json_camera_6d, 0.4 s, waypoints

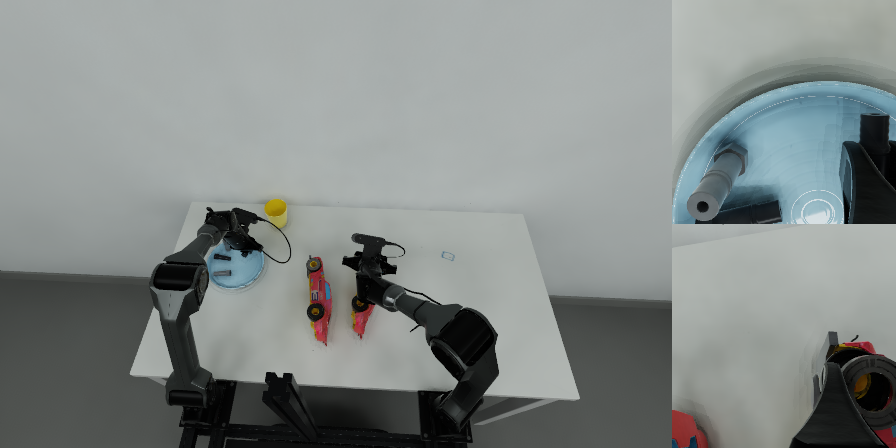R 99 95 1021, 14 -20 97, 98 17 -10, 37. L -284 80 1145, 8 40 91, 93 31 -22, 14. Camera 1023, -1 -57 -82
{"right": {"position": [0.099, 0.095, 1.021], "rotation": [0.146, -0.965, -0.219, 0.980, 0.171, -0.102], "gripper": 0.037}, "left": {"position": [-0.284, 0.080, 1.145], "rotation": [0.364, -0.866, 0.343, 0.928, 0.305, -0.216], "gripper": 0.014}}

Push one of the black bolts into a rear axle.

{"right": {"position": [0.098, 0.090, 1.032], "rotation": [0.145, -0.965, -0.218, 0.982, 0.168, -0.088], "gripper": 0.025}, "left": {"position": [-0.284, 0.080, 1.145], "rotation": [0.364, -0.866, 0.343, 0.928, 0.305, -0.216], "gripper": 0.003}}
